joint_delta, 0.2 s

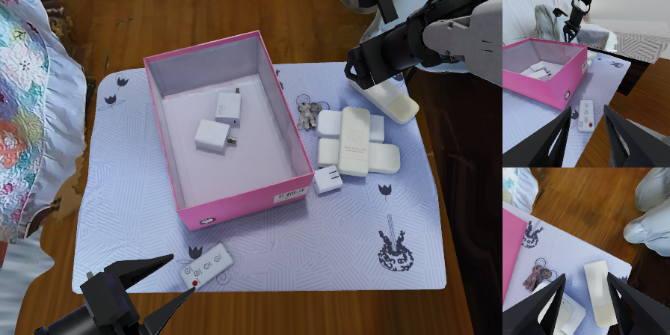R joints -47 -41 81 61 -73 -27 -5, 690 -280 71, 48 15 -86, 33 -94 2, 66. L joints -9 39 -38 -92 17 -10 24, 379 72 90, 43 -83 -35, -89 -46 0, 50. Torso joints -163. Base. Camera 320 -25 551, 39 -5 -92, -16 -99 -1

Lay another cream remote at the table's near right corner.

R542483464569435503378501 L500500500500500500500502 B500500500
